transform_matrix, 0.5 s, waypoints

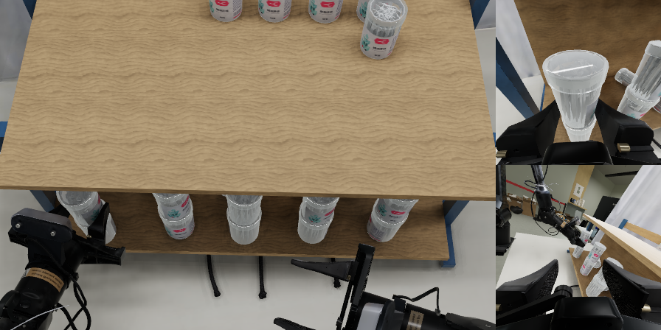R 205 -47 244, 39 91 -14, 87 -32 37, 67. L 374 241 146, 90 -25 -35, -26 -96 0, 47. Camera 5 20 989, 45 -2 -89, -5 -100 0
right matrix: -0.292 0.873 0.391 0.205 0.265 -0.320 0.910 -0.047 0.919 0.369 -0.138 0.244; gripper: 0.067
left matrix: 0.335 -0.264 0.905 0.374 -0.090 -0.965 -0.248 0.241 0.938 0.002 -0.347 0.146; gripper: 0.047

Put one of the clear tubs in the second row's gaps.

right matrix: -0.286 0.871 0.398 0.205 0.263 -0.328 0.907 -0.047 0.921 0.365 -0.135 0.244
left matrix: 0.334 -0.256 0.907 0.358 -0.098 -0.967 -0.237 0.246 0.938 -0.009 -0.348 0.160; gripper: 0.002
